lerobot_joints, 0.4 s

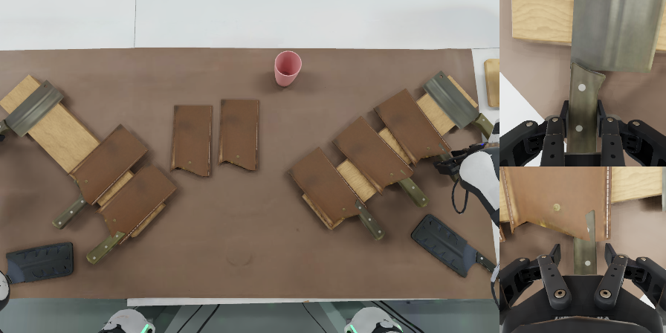R joints -1 11 -20 -124 11 138 -57, 549 -596 44, 10 5 -99, 49 -87 1, 63. L joints 11 40 22 -79 -25 118 83, 640 781 34, 10 -8 -99, -63 -78 0, 32. Camera 436 -8 860, 12 0 -99, -1 -100 0
{"right_j1.pos": -1.2, "right_j2.pos": 10.6, "right_j3.pos": -20.4, "right_j4.pos": -124.0, "right_j5.pos": 11.3, "right_j6.pos": 138.4, "right_j7.pos": -56.6, "right_grip.pos": 72, "left_j1.pos": 11.5, "left_j2.pos": 40.3, "left_j3.pos": 21.8, "left_j4.pos": -79.2, "left_j5.pos": -25.2, "left_j6.pos": 117.9, "left_j7.pos": 82.6, "left_grip.pos": 36}

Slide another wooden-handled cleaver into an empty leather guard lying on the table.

{"right_j1.pos": -0.2, "right_j2.pos": 4.4, "right_j3.pos": -21.2, "right_j4.pos": -121.7, "right_j5.pos": 7.6, "right_j6.pos": 130.4, "right_j7.pos": -53.5, "right_grip.pos": 30, "left_j1.pos": 12.0, "left_j2.pos": 38.5, "left_j3.pos": 21.7, "left_j4.pos": -77.0, "left_j5.pos": -23.7, "left_j6.pos": 114.3, "left_j7.pos": 81.3, "left_grip.pos": 0}
